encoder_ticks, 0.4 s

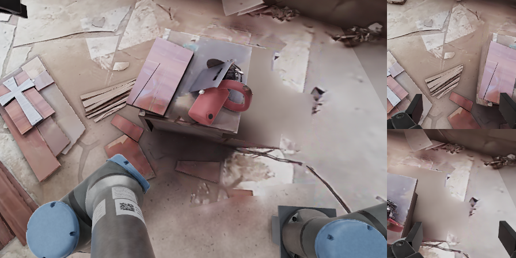R joints -71 -53 -111 -77 82 14, 373 -358 639, 50 2 -86, 3 -100 -1, 87. L joints -45 -55 -111 -84 71 40, 379 370 616, 47 -1 -88, 1 -100 1, 87. Camera 74 -4 959, 29 5 -96, 6 -100 -4
1236,1447,784,1177,2982,2208,87,1531,1428,781,1098,2851,2500,87

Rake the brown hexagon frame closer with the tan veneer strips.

1236,1447,784,1177,2982,2208,88,1617,1415,697,1132,2768,2672,45
